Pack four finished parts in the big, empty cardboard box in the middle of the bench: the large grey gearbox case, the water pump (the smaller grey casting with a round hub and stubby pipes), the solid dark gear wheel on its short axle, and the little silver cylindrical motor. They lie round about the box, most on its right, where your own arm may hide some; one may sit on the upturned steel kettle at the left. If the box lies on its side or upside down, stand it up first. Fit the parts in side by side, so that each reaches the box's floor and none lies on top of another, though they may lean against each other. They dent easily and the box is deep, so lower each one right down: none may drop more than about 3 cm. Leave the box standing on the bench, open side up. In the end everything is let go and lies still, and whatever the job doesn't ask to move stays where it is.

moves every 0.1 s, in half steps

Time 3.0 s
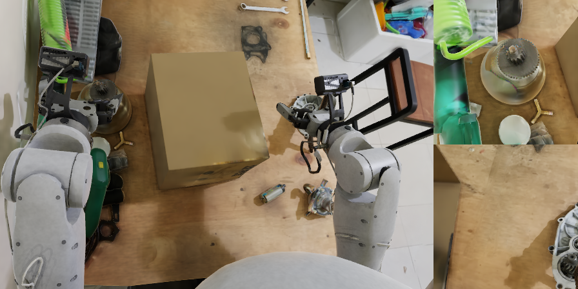C565 R601660341479554582597500524121e624660220 L481656331503555583600499497121e484656206

R494500499494496510495
R489502496487492518495
R489500499483492525490
R486498497481490529492
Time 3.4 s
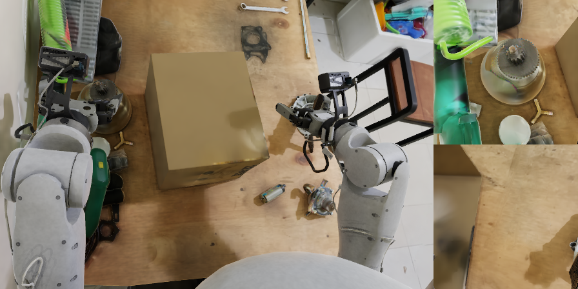C565 R598661340468557576595514529114e623660223 L481656331503555583600499497121e484656206

R485496498482490531488
R487498499482490531492
R485500498480490530489e533494531
R486498497480490530492e546490529
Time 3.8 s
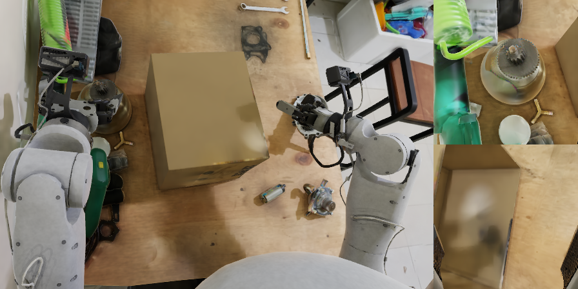C565 R593661338446557562584544532098e624660230 L481656331503555583600499497121e484656206

R491502495480488528488
R490502497479488529492
R488500500479490529489e533490526
R487500499480490530492e542486519
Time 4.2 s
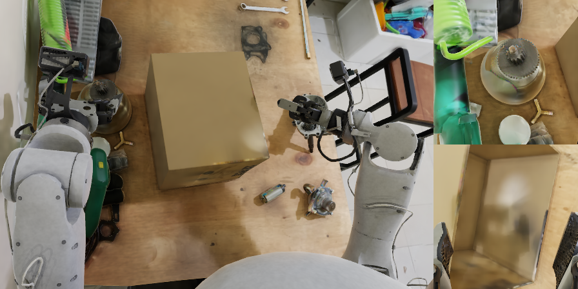C565 R590660337429551548568566531084e629658235 L481656331503555583600499497121e484656206

R489506496480488528488
R487504495479488529492
R486500497480490530489e523488520
R485500498480490530492e531486518
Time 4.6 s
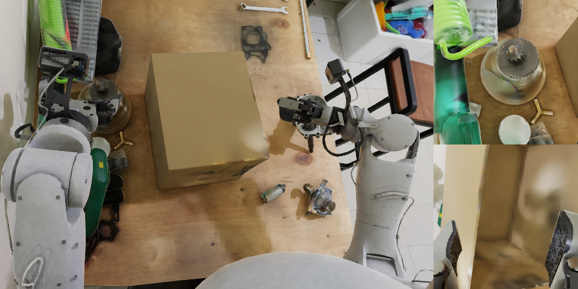C565 R586660336415538535548584525071e633656239 L481656331503555583600499497121e484656206

R487508495478488527488
R486504497479488529492
R483500497478488531489e512490523
R483500497480490530492e520488521
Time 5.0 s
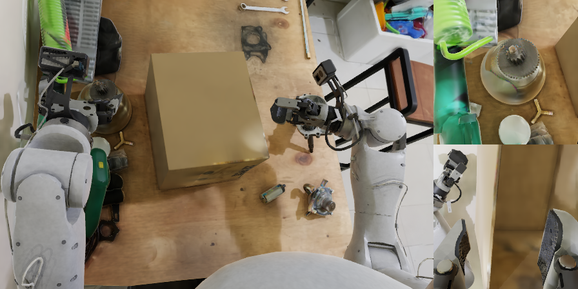C565 R583660334406524523528595516059e635655243 L481656331503555583600499497121e484656206

R495506497487494515495
R492506498488494514492
R487498495485490522493
R488500498486492520500e519488515
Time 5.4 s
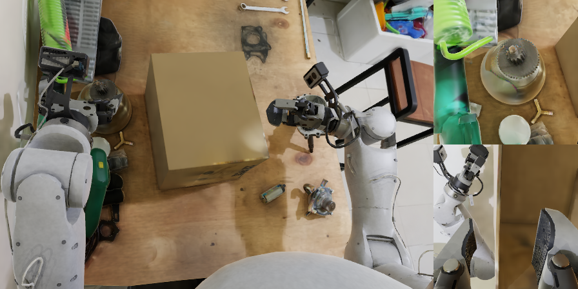C565 R580660333402510515511599506048e635654247 L481656331503555583600499497121e484656206

R488500500489494519494e526486515
R491508495486492517495
R495506497491494511500
hold
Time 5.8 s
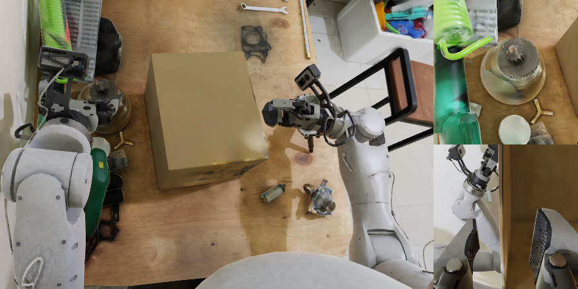C565 R579661333401502511501600499043e637652249 L481656331503555583600499497121e484656206

hold
hold
hold
R481500501
R466500503
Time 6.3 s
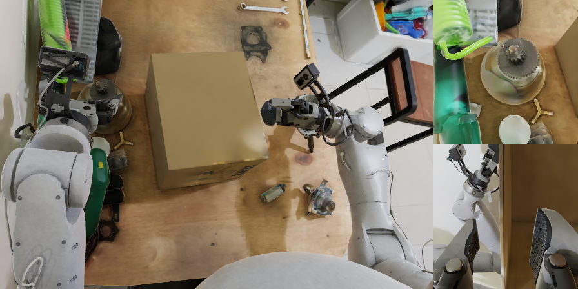C565 R577661333401501511501600500043e637652249 L481656331503555583600499497121e484656206

R460498502
R464498502e516492504
R468498503e527488506
R479506500
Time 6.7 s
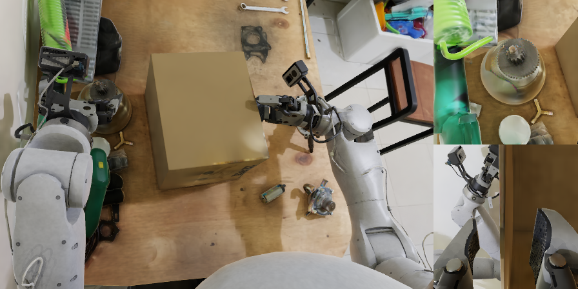C565 R570660334401501511501600499043e638651250 L481656331503555583600499497121e484656206

R488502500
R490500501
R486500501e518490505
R483498502e522488506
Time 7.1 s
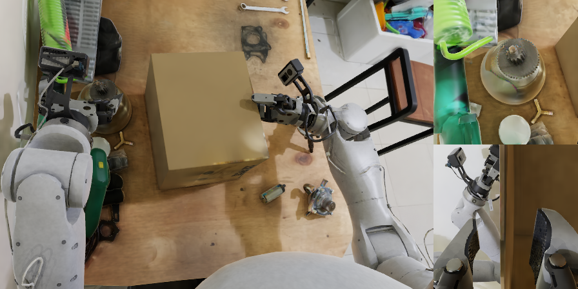C565 R567660334401500511500600499043e639651251 L481656331503555583600499497121e484656206

R487504499
R488500500
R493500500501500498460
R497500501500500500460
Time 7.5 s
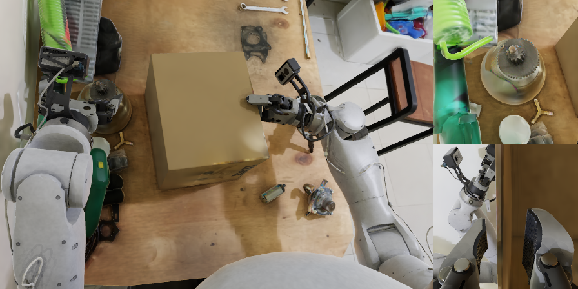C565 R565660334401501511501600500019e640650252 L481656331503555583600499497121e484656206

R500500500500500500471
R500500500500500500491
hold
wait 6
R497476498501500494496
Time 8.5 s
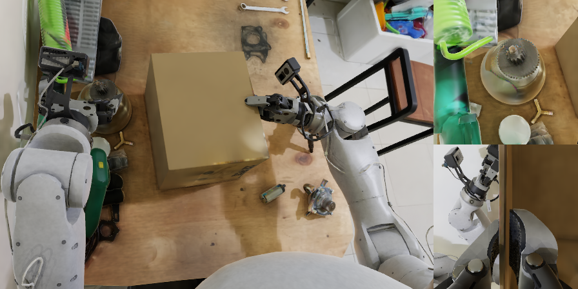C565 R565660334401501510501600500005e640650252 L481656331503555583600499497121e484656206

R492452498504498489496
R483432493512494479496
R477424492517492470496
R472422489521488468496e536460537
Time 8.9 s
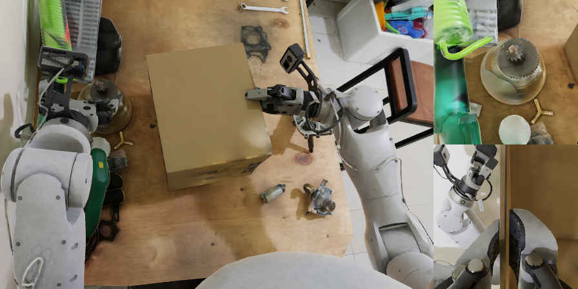C565 R561650333402520508520598505005e645646255 L481656331503555583600499497121e484656206

R470426488522488466496e531454546
R469438487520490465496
R467442486522490466496
R466452483522488466496
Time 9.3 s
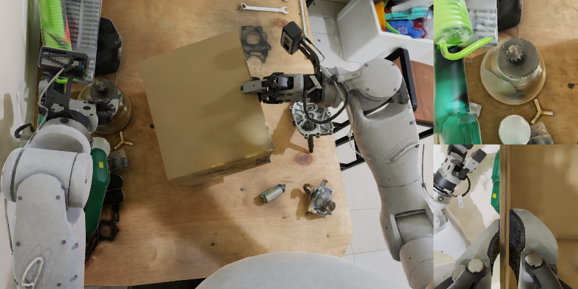C565 R556640331411544506545588518005e648638264 L481656331503555583600499497121e484656206

R466456483521488468496
R464466482519488467496
R464474479519488467496e497442554
R462482478519488467496e493440552
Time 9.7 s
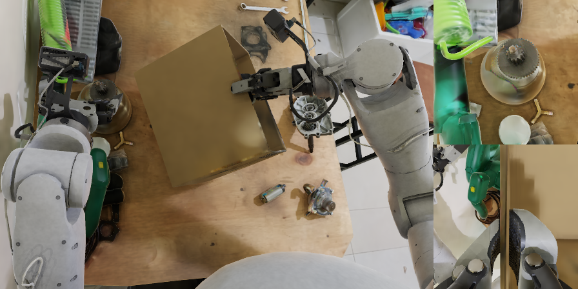C565 R550637328422562506561574530005e647629273 L481656331503555583600499497121e484656206

R467492481520490465496
R468502479518490464497
R464508475517488466497
R464516475517486466497e472438544
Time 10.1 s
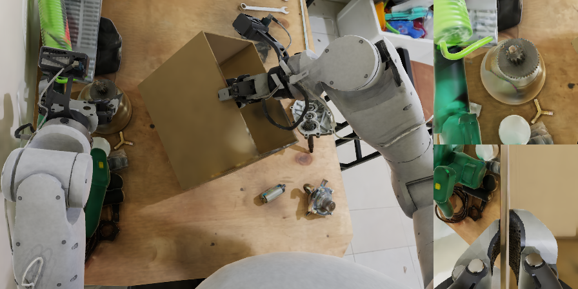C565 R544640324443581511577548542004e642618283 L481656331503555583600499497121e484656206

R466524476517486466497e471434543
R472534480518488464497
R472540480518490464497
R473548478516490468497
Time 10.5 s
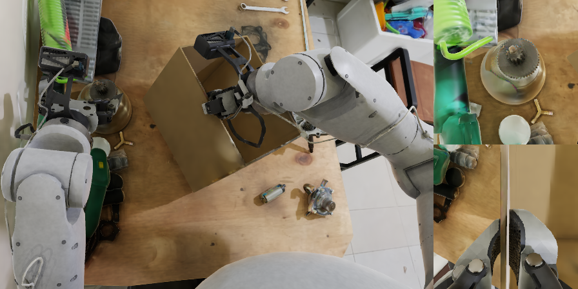C565 R539648320465592519583522551004e634608290 L481656331503555583600499497121e484656206

R477546480514490471497e453452526
R484534484510492478497e463454520
R491524492508494482497
R491522495505496487497
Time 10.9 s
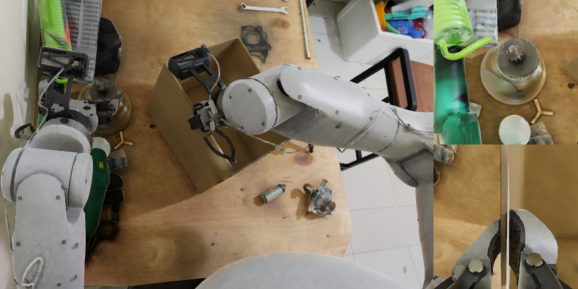C565 R536655318477595523583507555004e628602293 L481656331503555583600499497121e484656206

R492522493506496490497
R494516494505496491497e483476506
R494512494504496493497e484472507
hold
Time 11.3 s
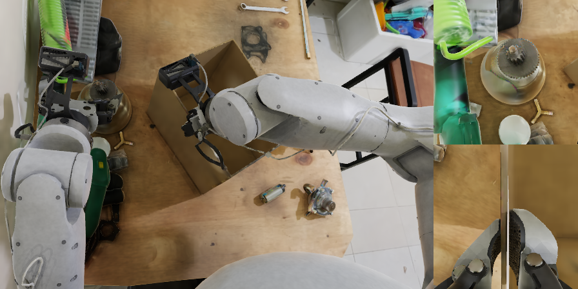C565 R535660317483595526582499557004e624599295 L481656331503555583600499497121e484656206

R498504499
R498508499
R498512499
R498512499
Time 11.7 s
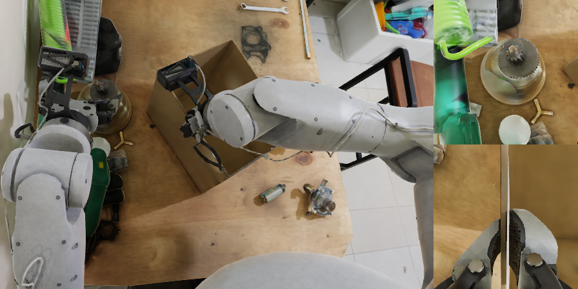C565 R535661317483595526582499558005e623599295 L481656331503555583600499497121e484656206

R501510498e499492502
R502506497e499488502
R504502498
hold
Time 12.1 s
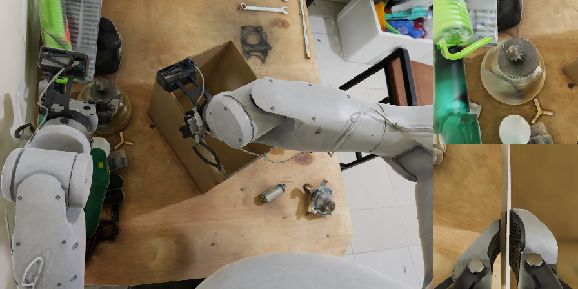C565 R535662317483595527582499558005e623598295 L481656331503555583600499497121e485656206

hold
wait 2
R501502498498500499520 L492474502508494502485
R501502498498500499520 L484448504516488504485
R501490498500500500529 L483434506521484503470
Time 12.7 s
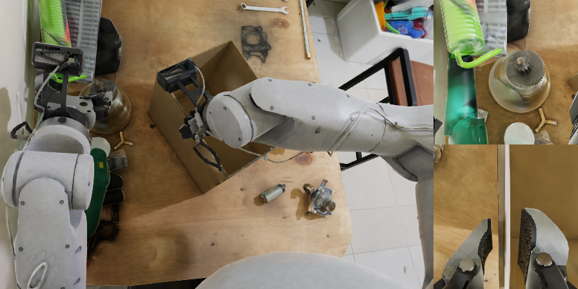C565 R535662317484595526582499558025e623598295 L478649331496549587600501504104e486656206

R500482496500500500517 L483432506523484504477
R499480497502500501509 L485442505519488504487
R500452500502500501506 L483434506520486505476
R500424500500500500505 L474416508527480506477
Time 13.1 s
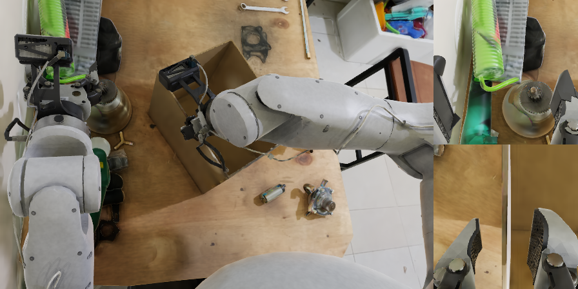C565 R536656316484596525582498558040e623594295 L473635333484534593599503516072e488656206

R478428515504494505505 L479414509527482506465
R458452525508490507500e477460503 L483424506525484505476
R461470519506490506500e475466504 L487440506520486502487
R459484523507490504500 L487442506519488504476
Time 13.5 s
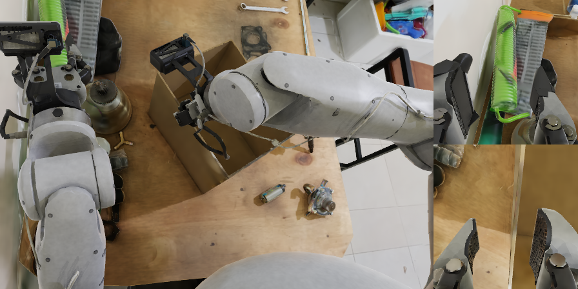C565 R529647319479594527578499563043e620588296 L469620334471518594596503529039e491657209

R453498526507488504500 L483432506522486506477
R456506521507490504500 L485440505519486504486
R450508522507488504505 L487444506517488503485
R440510528508484507505 L484440507519488504487
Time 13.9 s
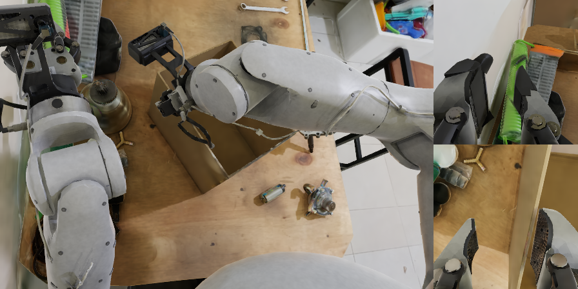C565 R519648325473592530572498570046e613589296 L465608334461504592592501539012e492657214

R435510532508484507506 L491462504512492502493
R436512530508484507500 L501488503
R435512529509482508505
R436514528509480508500
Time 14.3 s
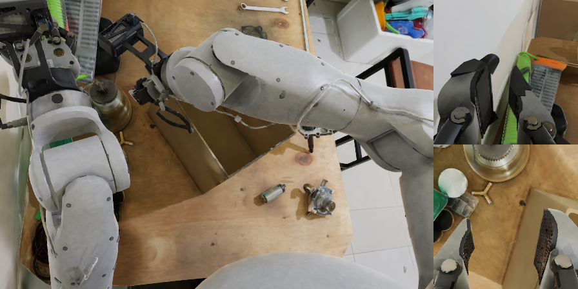C565 R507650332464588532562497579052e605592295 L464604335459501591591501541008e493657216

R436518528509480508500
R438520527509482505500
R462514515505488503500
R469516510503490502500e474520492
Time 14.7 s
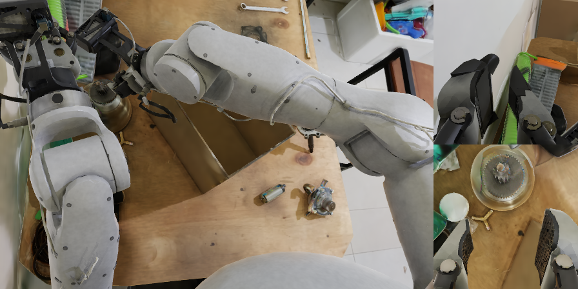C565 R497653336458585532553495585053e598594294 L464604335459500591591500541008e493657216

R471522511503488502500e473522491
R471524506502488501500
R475516507503490499500
R481516505503492502500
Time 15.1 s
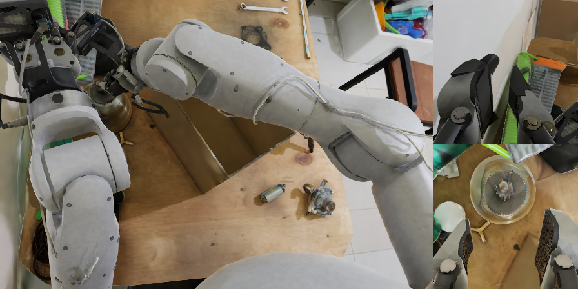C565 R492657339455584530545492589053e593597293 L464604335459500591591500541008e493657216

R486514501503492502500
R493516500503494499500
R490512501502494501500
R491512499502492501500
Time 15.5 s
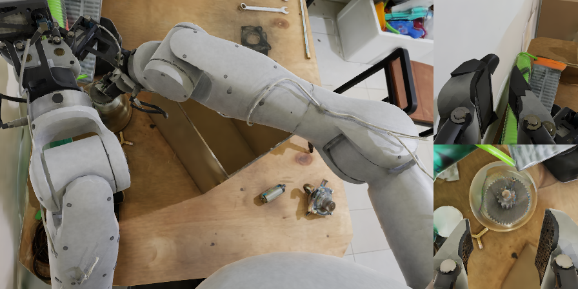C565 R490660339453583529541491591053e591599292 L464604335459500591591500541008e493657216

R492514502502494501500
R493510500500496500500
R496504500
hold
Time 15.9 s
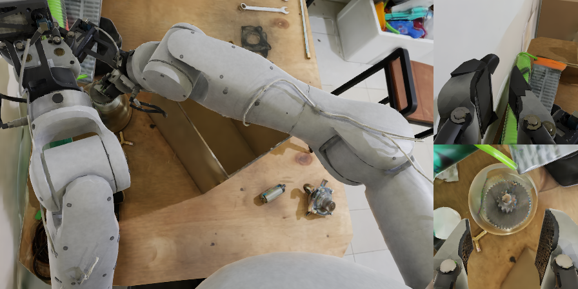C565 R489662340452583528539491592053e590599291 L464604335459500591591500541008e493657216

hold
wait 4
R495518501504510498500
R491536504505522496500
R486550501505528496500
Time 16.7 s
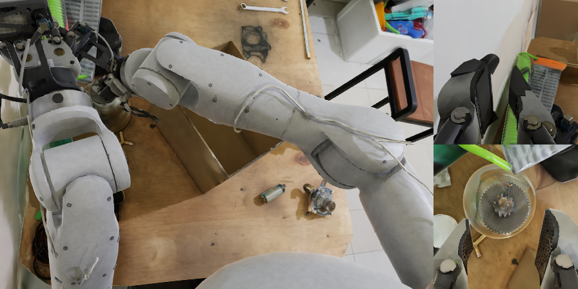C565 R488666341457583536548488587053e587601290 L464604335459500591591500541008e493657216

R485554503506530497500
R484554504504516498500
R483552506
R491532508
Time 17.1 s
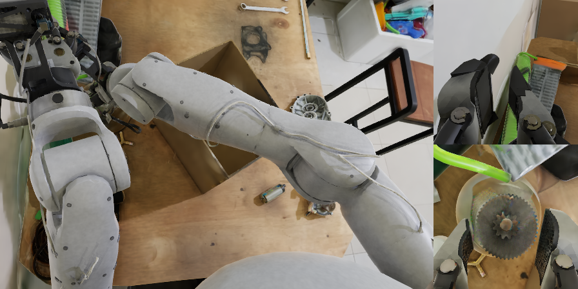C565 R486675342462583542556485581053e579606285 L464604335459500591591500541008e493657216

R495516504
R496504502500500500460
R499502502500500500460
R500500500500500500460
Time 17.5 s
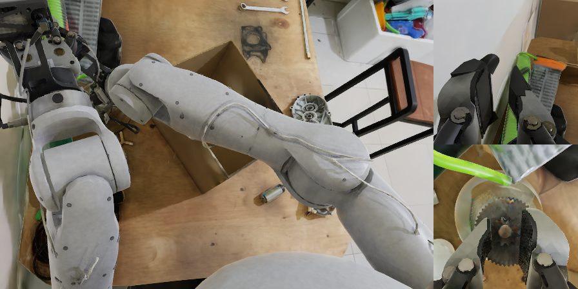C565 R485677343462583541557485581022e577607284 L464604335459500591591500541008e493657216

R500500500500500500478
R500500500500500500479
R500500500500500500479
R503482499
R504464500
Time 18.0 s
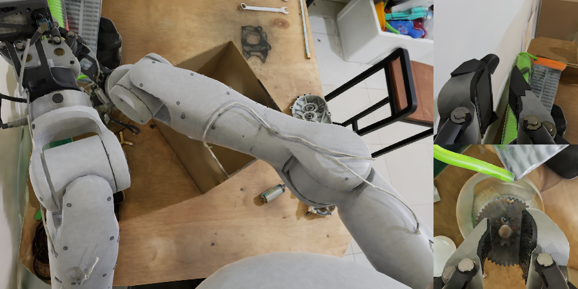C565 R485676342463583541556486581022e578606284 L464604335459500591591500541008e493657216

R518432505501508498490e528480520
R531410506500514496490e534470524
R537396503498516496490
R545392505500520496490
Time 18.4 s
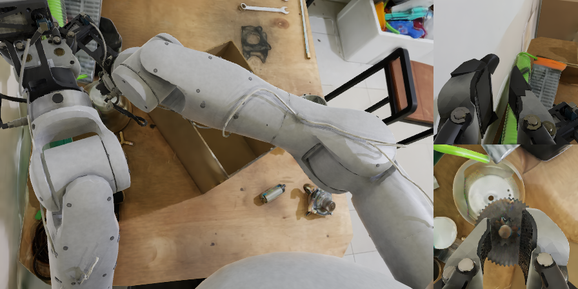C565 R493660342471586543564484575022e584599289 L464604335459500591591500541008e493657216

R552394509501522494490
R558398508501520491490
R562408508501518491490
R564416509501518494490
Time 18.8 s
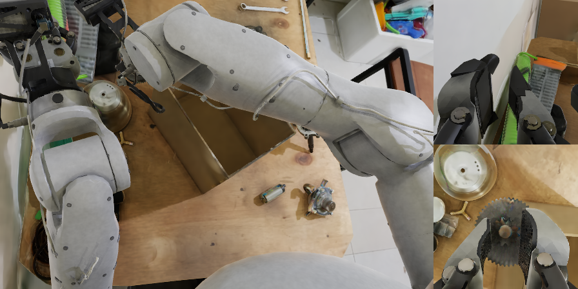C565 R505642342484588545573480565022e590588292 L464604335459500591591500541008e493657216

R553438507500514496490
R542456508502508497490
R522478506
R507490504
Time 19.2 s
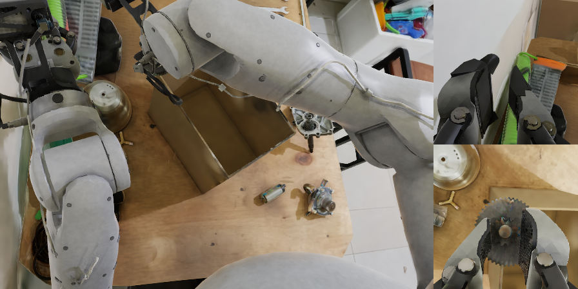C565 R512635342488588546576479561022e594583293 L464604335459500591591500541008e493657216

R502496501
R501496503
R501496503
R501496503
R501496503
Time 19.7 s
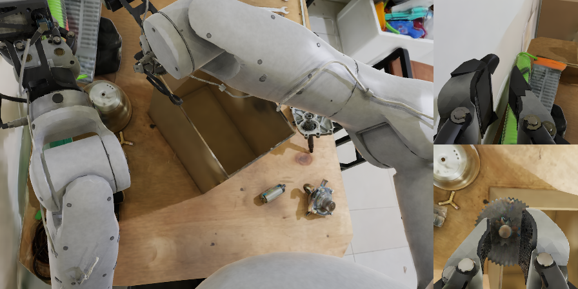C565 R512635342488588546576478561022e595583293 L464604335459500591591500541008e493657216

hold
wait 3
R518494501499500497490
R537486500
R555484504501498494490
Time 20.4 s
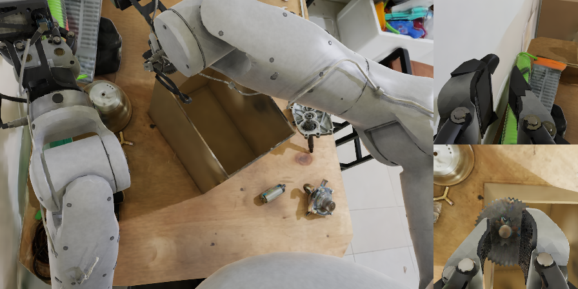C565 R517633342489588546576477561022e598581294 L464604335459500591591500541008e493657216

R565484503502498492490e555462504
R569490505502496492490e559460502
R573492509502498492490
R574500508501498494490
